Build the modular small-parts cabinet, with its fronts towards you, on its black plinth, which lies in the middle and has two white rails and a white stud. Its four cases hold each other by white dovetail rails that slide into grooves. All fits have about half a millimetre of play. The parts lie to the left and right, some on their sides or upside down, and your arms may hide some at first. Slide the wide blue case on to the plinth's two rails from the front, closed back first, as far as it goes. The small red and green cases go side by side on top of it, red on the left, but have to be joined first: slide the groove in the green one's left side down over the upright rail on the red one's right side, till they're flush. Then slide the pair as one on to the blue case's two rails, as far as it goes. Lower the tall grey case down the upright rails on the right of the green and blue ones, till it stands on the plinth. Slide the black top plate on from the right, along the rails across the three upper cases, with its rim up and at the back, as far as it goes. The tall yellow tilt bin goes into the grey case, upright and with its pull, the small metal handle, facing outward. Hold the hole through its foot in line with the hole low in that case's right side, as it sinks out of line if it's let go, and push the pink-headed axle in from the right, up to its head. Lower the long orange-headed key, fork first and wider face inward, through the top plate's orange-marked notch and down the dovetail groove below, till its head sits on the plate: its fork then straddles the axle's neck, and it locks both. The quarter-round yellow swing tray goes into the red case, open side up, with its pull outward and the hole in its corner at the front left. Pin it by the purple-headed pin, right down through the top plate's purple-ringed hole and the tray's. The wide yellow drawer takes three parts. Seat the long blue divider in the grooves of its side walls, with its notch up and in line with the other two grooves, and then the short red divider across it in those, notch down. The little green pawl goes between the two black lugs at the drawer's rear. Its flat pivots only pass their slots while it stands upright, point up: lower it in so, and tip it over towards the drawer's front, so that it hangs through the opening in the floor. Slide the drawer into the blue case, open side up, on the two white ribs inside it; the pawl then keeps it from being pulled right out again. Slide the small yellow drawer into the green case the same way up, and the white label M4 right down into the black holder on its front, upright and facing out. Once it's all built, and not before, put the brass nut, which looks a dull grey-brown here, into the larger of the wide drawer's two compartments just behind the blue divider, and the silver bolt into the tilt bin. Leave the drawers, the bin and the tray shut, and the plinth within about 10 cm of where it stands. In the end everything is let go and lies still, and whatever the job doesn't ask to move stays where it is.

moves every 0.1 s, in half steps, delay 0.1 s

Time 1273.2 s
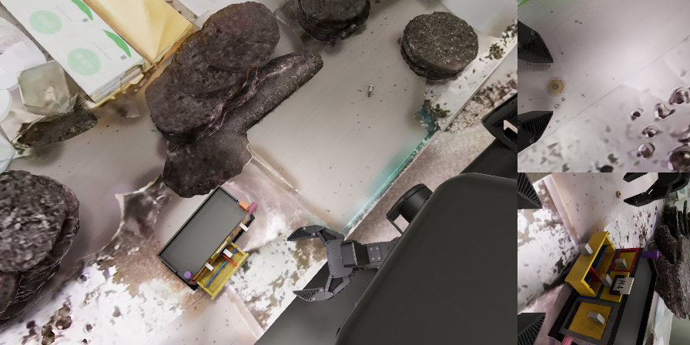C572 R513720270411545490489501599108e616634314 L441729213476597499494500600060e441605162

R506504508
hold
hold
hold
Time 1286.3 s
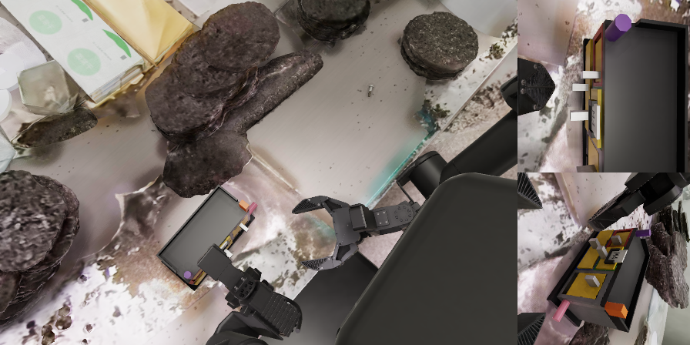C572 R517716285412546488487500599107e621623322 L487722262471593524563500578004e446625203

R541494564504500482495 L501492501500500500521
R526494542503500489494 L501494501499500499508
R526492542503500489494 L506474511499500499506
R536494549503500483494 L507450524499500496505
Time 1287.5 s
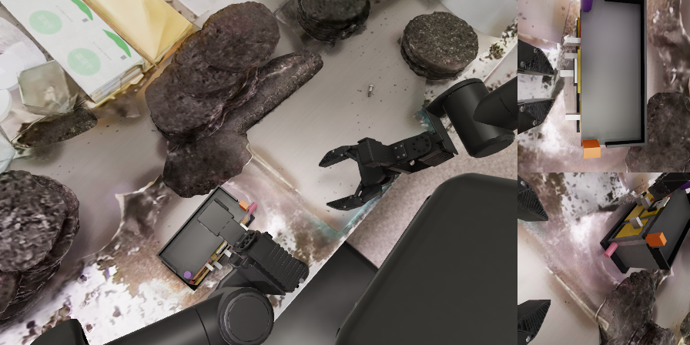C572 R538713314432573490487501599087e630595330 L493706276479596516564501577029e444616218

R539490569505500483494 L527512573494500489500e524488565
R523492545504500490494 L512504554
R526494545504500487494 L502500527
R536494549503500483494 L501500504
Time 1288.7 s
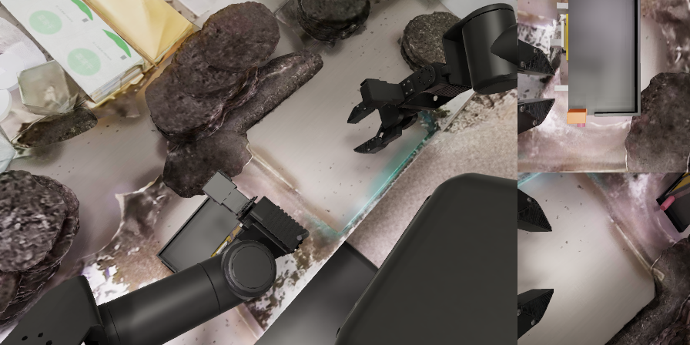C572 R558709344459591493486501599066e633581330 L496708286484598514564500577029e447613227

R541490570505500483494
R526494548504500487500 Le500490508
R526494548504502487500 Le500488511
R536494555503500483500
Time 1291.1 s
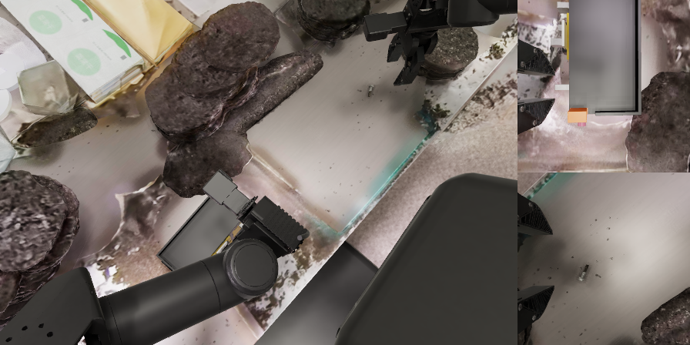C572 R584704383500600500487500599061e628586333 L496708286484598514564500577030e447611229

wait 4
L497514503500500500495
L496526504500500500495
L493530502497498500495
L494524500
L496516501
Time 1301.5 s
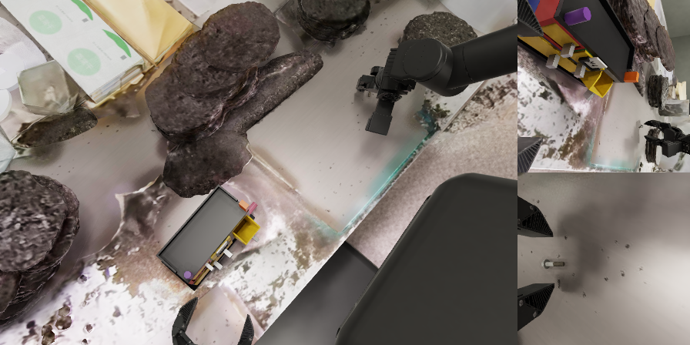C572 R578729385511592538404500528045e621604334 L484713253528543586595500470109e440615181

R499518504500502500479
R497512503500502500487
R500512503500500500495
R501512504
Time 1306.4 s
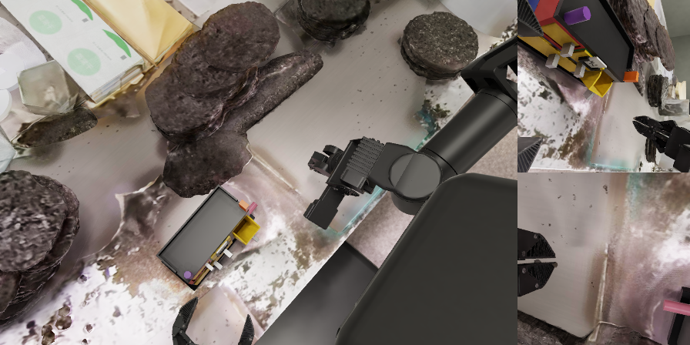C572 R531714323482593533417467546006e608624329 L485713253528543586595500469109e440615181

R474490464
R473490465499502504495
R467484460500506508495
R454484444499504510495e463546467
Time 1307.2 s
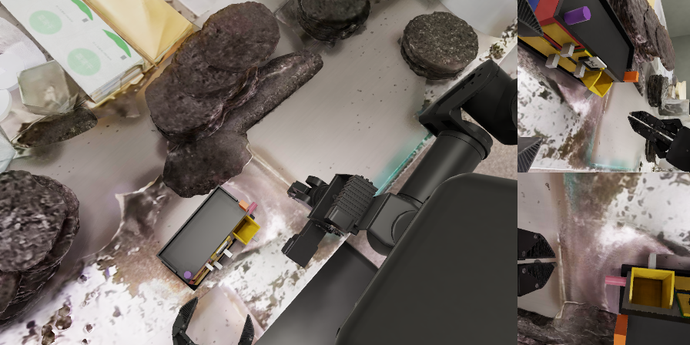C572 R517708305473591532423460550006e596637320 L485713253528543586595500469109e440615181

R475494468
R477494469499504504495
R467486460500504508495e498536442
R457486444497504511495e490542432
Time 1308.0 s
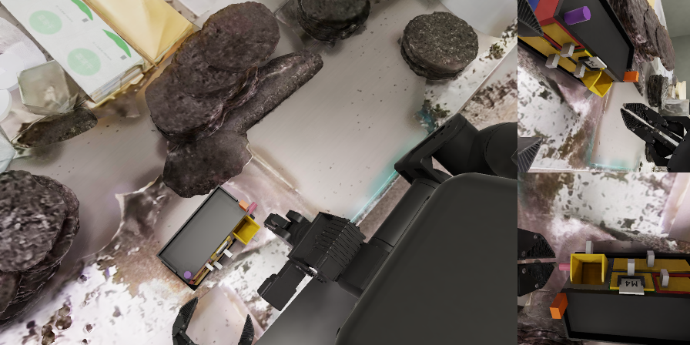C572 R504703288465588532430453554006e589649302 L485713253528543586595500469109e440615181

R477496472499504504495e512522439
R490498487e512512464 Le500500500
R500502489
R490506502501502501495
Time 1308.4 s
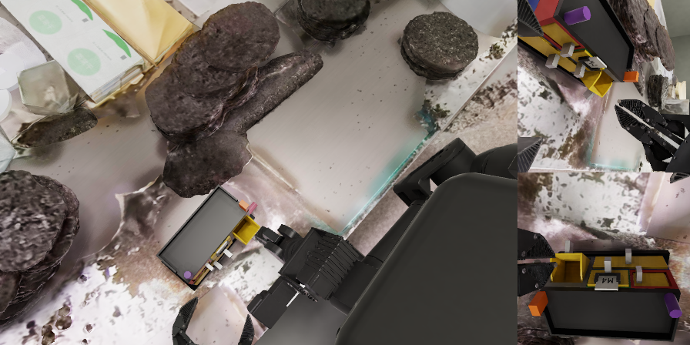C572 R501703283464588531431452555006e588652295 L485713253528543586595500469109e440615181

R487514504
R492514509e511504483
R490510507e514504483
R496514504
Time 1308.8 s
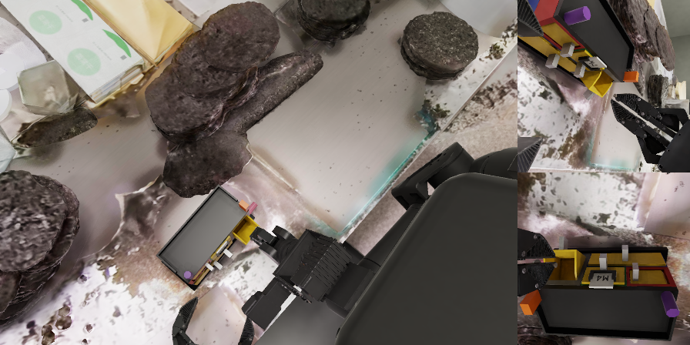C572 R499705283464588532432452555006e588653293 L485713253528543586595500469109e440615181

R492512509500502503495
R494506509e497500503 Le500500500
R496504507e496500501
R499504507
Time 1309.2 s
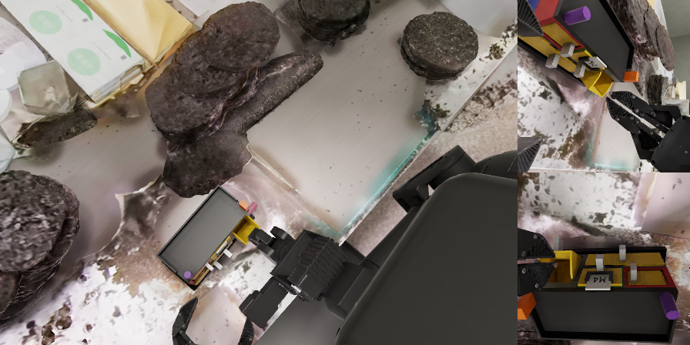C572 R498707284463587531432452555006e588653292 L485713253528543586595500469109e440615181

R499502507
R500500506
R500500506
R500500506
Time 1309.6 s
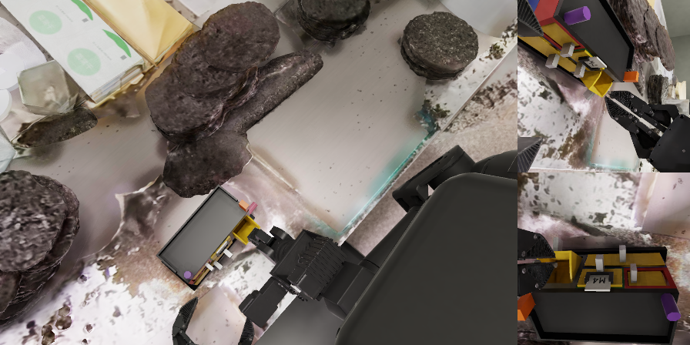C572 R497707284463587532433451555006e588653292 L485713253528543586595500469109e440615181

R500500506
R500500506
R500500506
R500500506
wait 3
Re492498506 Le500500500
Re483496514 Le500500500
R496508504
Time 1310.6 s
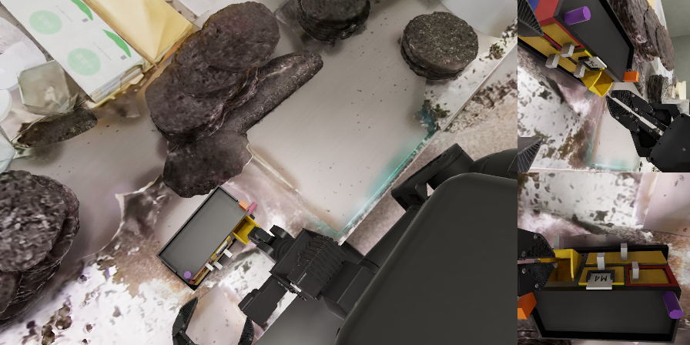C572 R498707284463587532433451556006e587652293 L485713253528543586595500469109e440615181

R490516510
R487518513
R487518513e515506479
R487518513e522508469
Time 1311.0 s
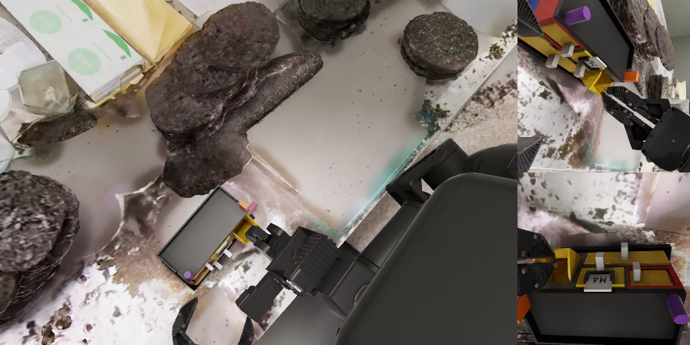C572 R494710287462587533432450554006e586652294 L485713253528543586595500469109e440615181

R496524507500502497495
R494522509
R490522507e512504476
R494512506500500500514e515504479
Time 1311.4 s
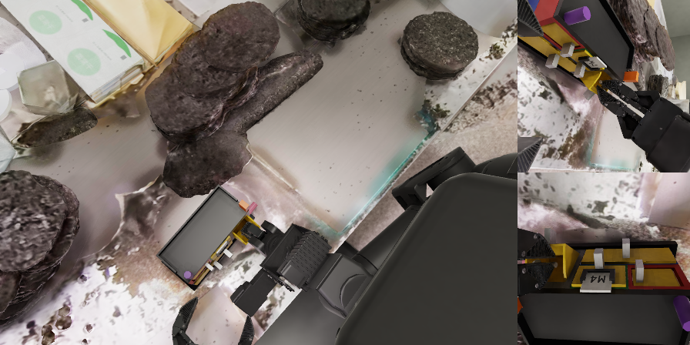C572 R493715288463587533432451554006e588653290 L485713253528543586595500469109e440615181

R501506501499502501506
R500500503
hold
hold
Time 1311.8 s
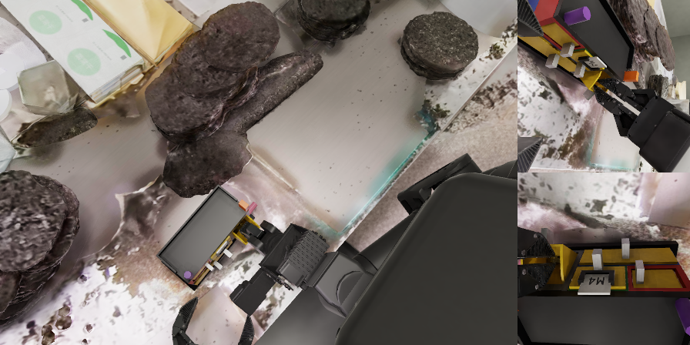C572 R493716288463587532432451555008e590654288 L485713253528543586595500469109e440615181

R504488499
R508478494
R515460484500500500508
R511470486500500500507e513502487
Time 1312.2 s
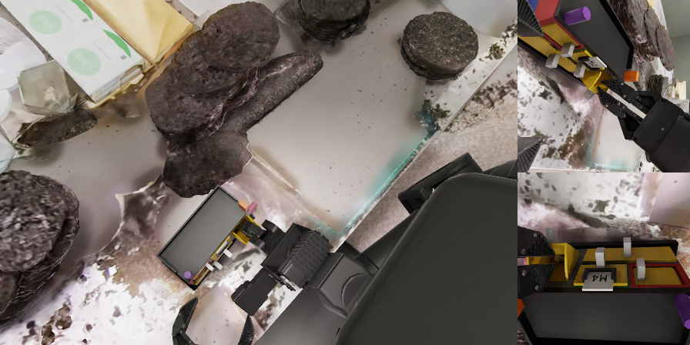C572 R495711288463587533432451555011e590654288 L485713253528543586595500469109e440615181

R501490490499498501505e511502486
R503502494
hold
hold
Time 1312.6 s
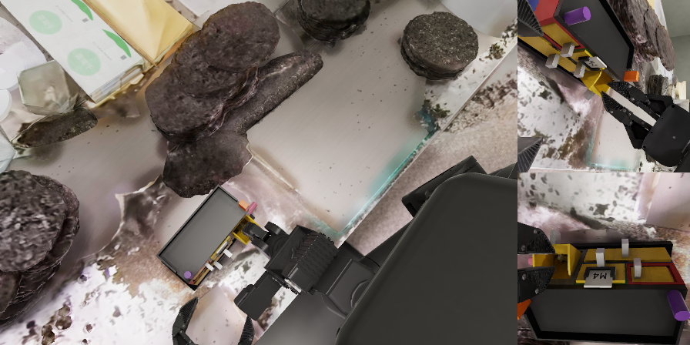C572 R495710287463587533432450555016e592654287 L485713253528543586595500469109e440615181

hold
R501484499499492499524 L501500501497498500495
R501466499497484497524 L503500503497496500495
R497454503497482500540 L501498504496494499495
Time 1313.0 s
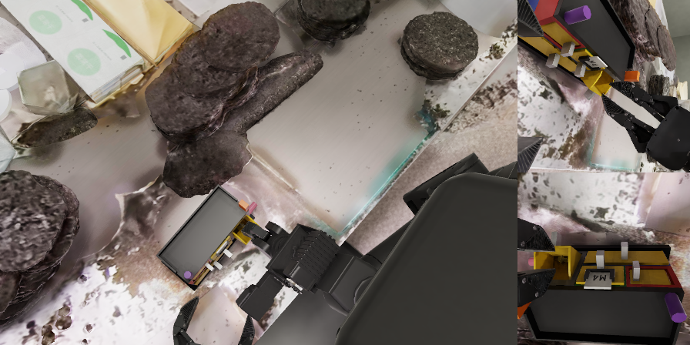C572 R496707286462588529429453552033e593653290 L485713253527543586596500470106e439615181

R496452501499482501531 L501500504496496499495
R497454500499480499540 L501500504496496499495
R497456500497480500533 L500502503496494499495
R494450503497478500540 L507500510490488496495
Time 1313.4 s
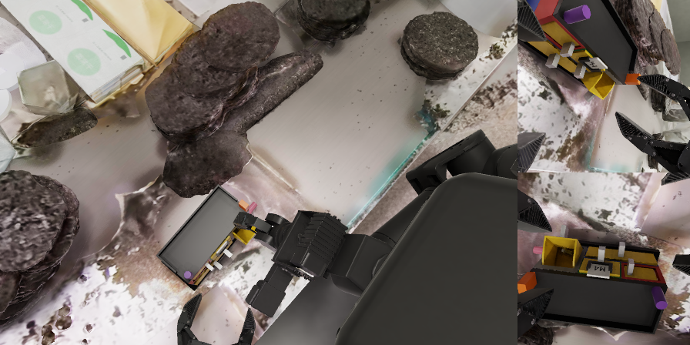C572 R495698286459589522422454542079e595649300 L485713254524546585596498474100e439613182

R497448503497476500528 L513500518483482495495
R492446511497472503517 L520496525480478492495
R490448516496466501507 L522496529479476490495
R485460527497464503500 L523494528477474492495e496494513
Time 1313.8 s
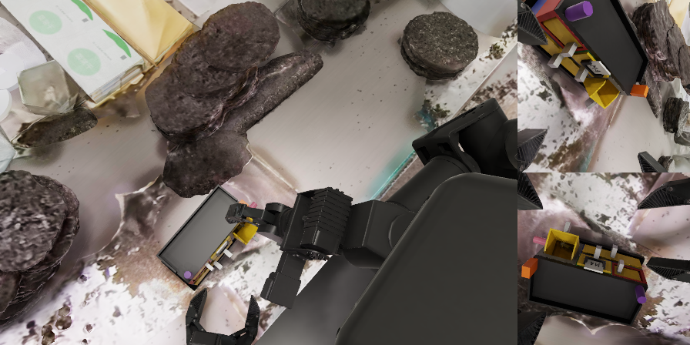C572 R495690285457590508414457526108e598642312 L487714258513558581599491491094e438612185

R479474536500466506500 L523492531479474493495e499500516
R482486538500466508500 L523492534480472492495
R481490540500466508500 L526494534480472492495
R484494546500466508500 L527494532480474492495
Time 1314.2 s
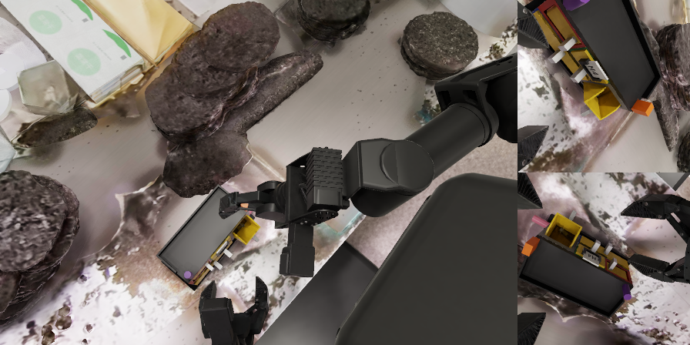C572 R492687289453588492412453503108e603631325 L490714264499570571598487515088e438613190

R481496546500468511500 L526494531482474493495
R482498547502468510500 L525494532483472495495
R482500541502468510500e492452537 L529496531482472493495
R479498544500468511500e485458533 L529496531482470493495
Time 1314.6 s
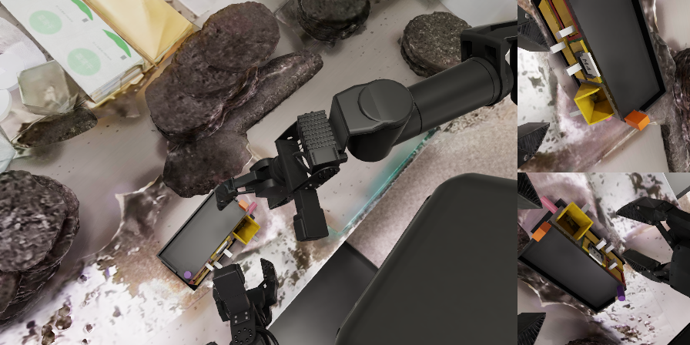C572 R488686295449583478418445482108e604621332 L494715269488581558592487537083e440617199

R484500543499466510500 L526494534483470495495e527538535
R484502543500468511500 L527496532484470496495e532538536
R481502540500468511500 L523498531484470496495
R481502534499468513500 L523498531484470496495
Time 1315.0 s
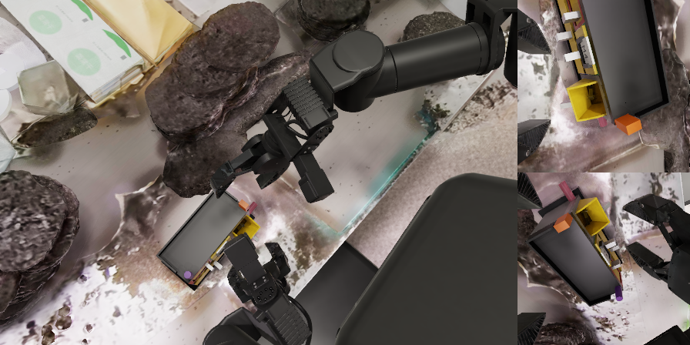C572 R486686301450579463430438463108e599616337 L499714275479588543581491558077e447624208

R479500536499468516500 L519498532484468499495
R484504534499468516500 L522498532484468499495
R482508530497470517500 L522498532484468499495
R486516523499472518500 L512500520491482497495
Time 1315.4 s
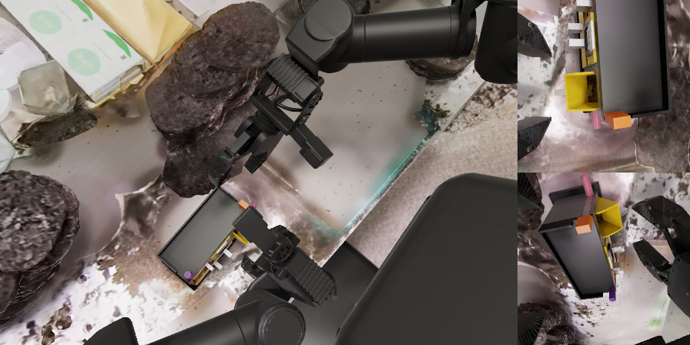C572 R483686306451571449450429450108e588616338 L502714280471592525565500576071e454630217

R490522516497472520500 L506500508499496499495
R494524509496474518500 L497502497499498501495
R494522506497480514500 L499500499500500500495e497490514
R496518501499484513500 L499500499500500500495e496488516
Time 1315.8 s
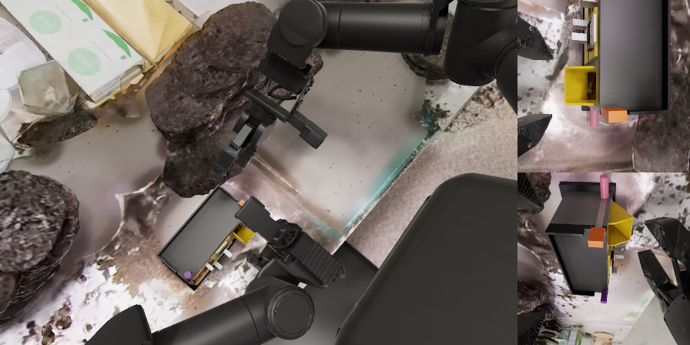C572 R482691308452563439470423444108e579617338 L503714281471593524563499578065e457631220

R497516500499486510500 L497498500499500501495
R499516501500486508500e475492500 L501500499500500500495
R496516501500488508500 L499500499500500500495
R499516501500488508500 L499500499500500500495
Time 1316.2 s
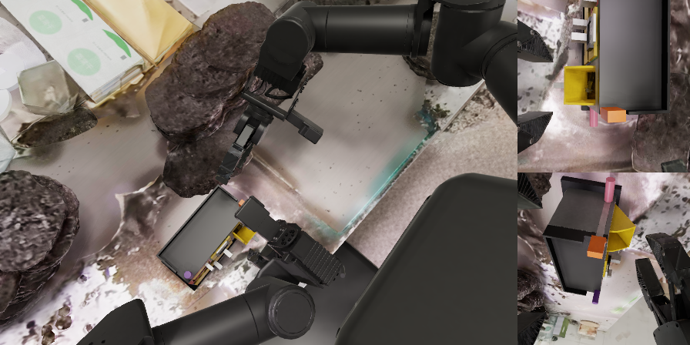C572 R482694308454558433482420443108e574616338 L503714282471593524563500578059e456629222

R499514501500490508500 L499502499500500500495
R499508501501494504500 L499500499500500500495e497490511
R499504501 L500500497500500500495e497490511
L500498500500502500495
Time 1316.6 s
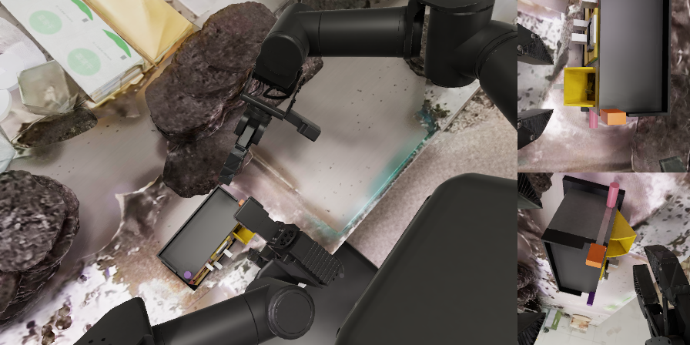C572 R482695308455557431488419442108e572616337 L503714281471593524562499578053e456629222

L501500499500502500495
L499500499499502501495
L500500497499500501495
L501500499500500500495
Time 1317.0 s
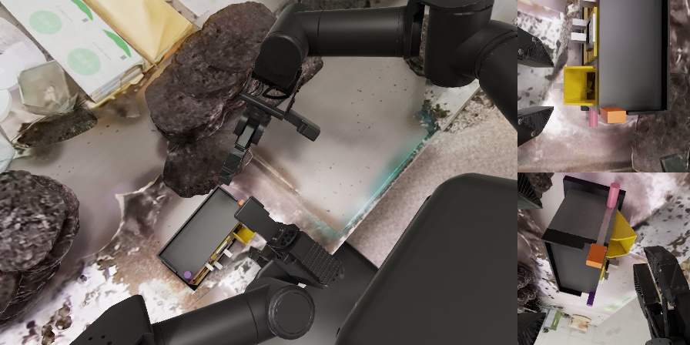C572 R482695308455557431488420442108e572616337 L503714281471593524563500578048e456628223

L500500500500500500495
L499502499500500500495
L499502499500500500495
L499500499500500500495
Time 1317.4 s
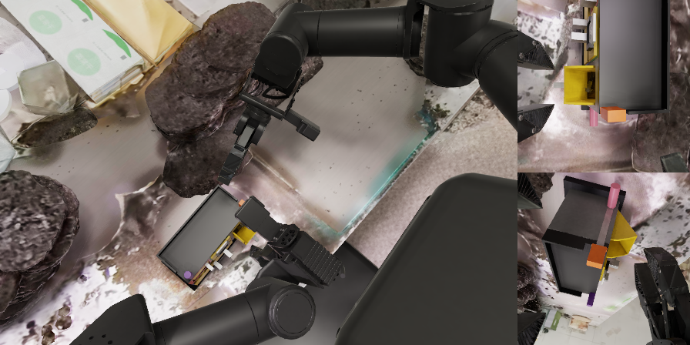C572 R482695308455557431488420442108e571616337 L503714282471593524563499578042e456628223

L497500497500500500495
L497500497500500500495
L500500497500500500495
L501500499500500500495
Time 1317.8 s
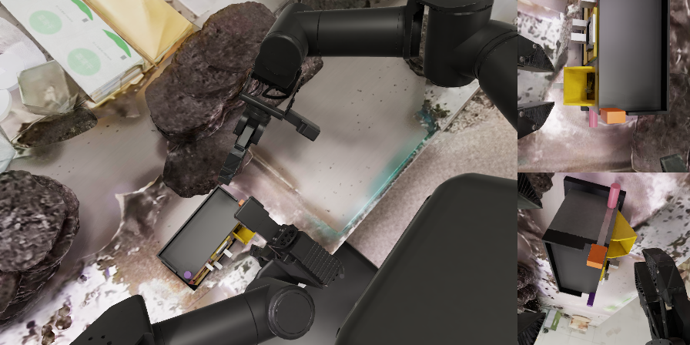C572 R482695308455557431488420442108e571616337 L503714282471593524563499578036e456628223

L501502499499500501495
hold
hold
L497502497
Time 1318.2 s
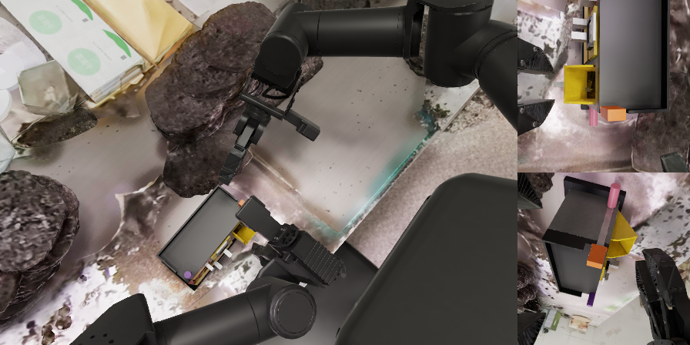C572 R482695308455557431488420442108e571616337 L503714282471592524563500578032e456628223

L499500496
hold
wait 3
L496518501500500500495
L490532504500500500495
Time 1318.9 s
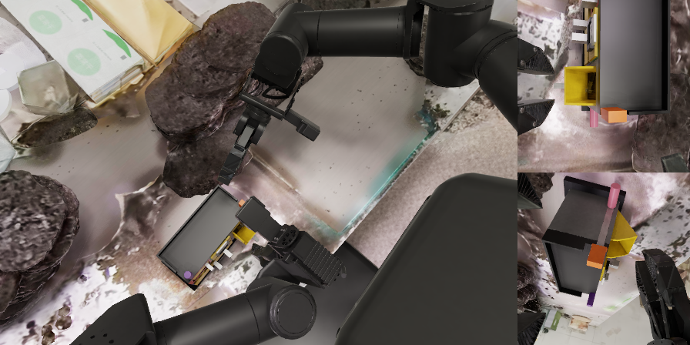C572 R482695308455557431488420442108e571616337 L503715282471592524563499578030e457629223

L492528500500500500495
L494522500500500500495
L493522502499500499495
L493522502
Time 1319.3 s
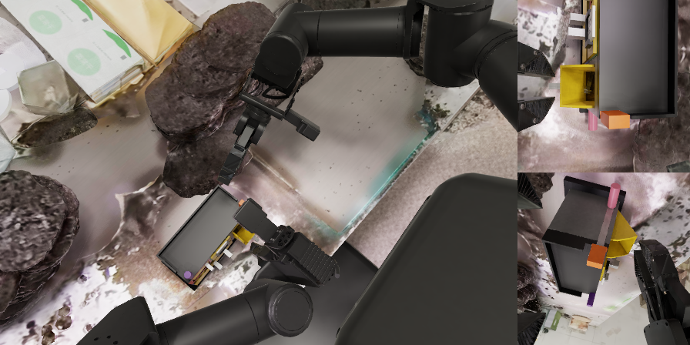C572 R482695308455557431488420442108e571616337 L502720282471593524563500578024e457630222

L494516503
L497510503
L496510504
L497514506
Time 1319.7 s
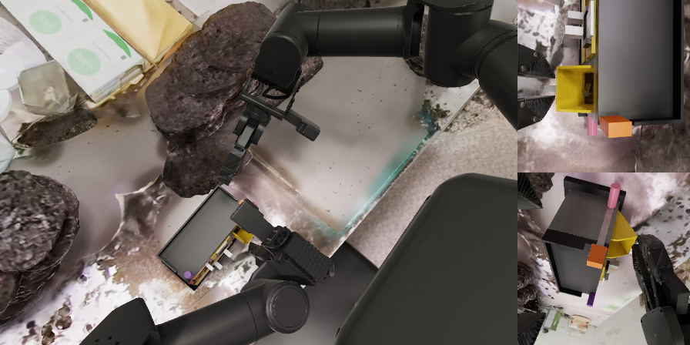C572 R482695308455557431488420442108e571616337 L500723282471593524563500578023e458630222

L496514504
L499510504
L500504503500500500495
L501502501500500500495
